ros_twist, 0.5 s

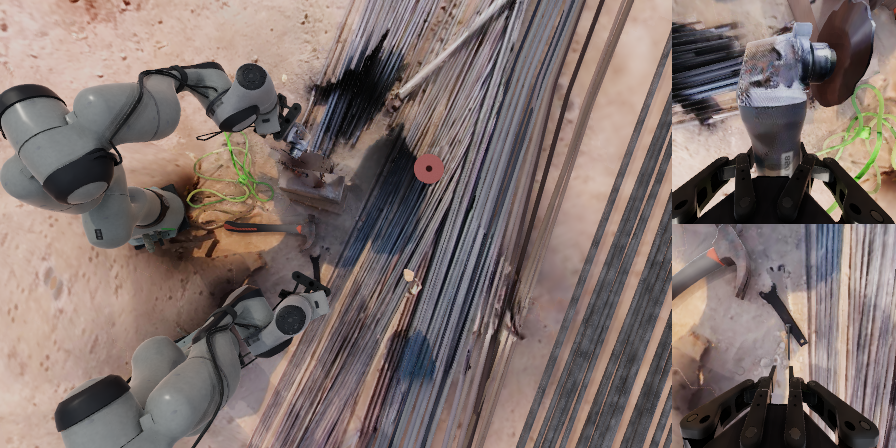R 322 -210 61, 0 0 -100, 61 -79 0, 22. L 470 347 95, -1 1 -100, -84 -55 0, 66. Camera 480 -109 1305, 3 6 -100, 92 -40 1

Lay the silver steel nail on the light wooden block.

right_twist: {linear: {x: -0.001, y: 0.000, z: 0.002}, angular: {x: 0.00, y: 0.00, z: 0.00}}
right_gripper: {position: 0.022}
left_twist: {linear: {x: 0.002, y: 0.003, z: 0.001}, angular: {x: 0.01, y: 0.01, z: 0.00}}
left_gripper: {position: 0.025}
